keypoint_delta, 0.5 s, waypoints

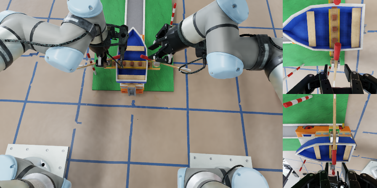R 45 624 421, -57 81 14, -3 15 -99, 33. L -125 677 433, 1 99 15, -4 15 -99, 44. Camera 900, 1 92 39, 100 -1 0

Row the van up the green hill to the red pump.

R500500500500499504500501496 L500478496501501496501499505
